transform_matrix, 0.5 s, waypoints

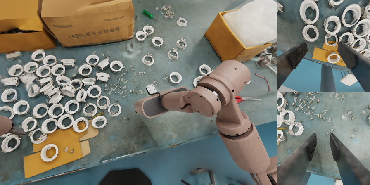R 564 -115 100, 31 16 -94, 32 -95 -6, 29. L 451 364 108, 0 0 -100, 56 -83 0, 73. Camera 399 -26 633, 36 -10 -93, -7 -99 8
right matrix: 0.897 0.321 0.305 0.564 0.285 -0.945 0.159 -0.115 0.340 -0.056 -0.939 0.100; gripper: 0.029
left matrix: 0.830 0.558 0.003 0.451 0.558 -0.830 -0.002 0.364 0.002 0.004 -1.000 0.108; gripper: 0.073

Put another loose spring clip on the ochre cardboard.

right matrix: 0.975 0.019 0.220 0.634 0.020 -1.000 -0.002 -0.223 0.220 0.006 -0.975 0.087; gripper: 0.030
left matrix: 0.830 0.558 0.003 0.451 0.558 -0.830 -0.002 0.364 0.002 0.003 -1.000 0.108
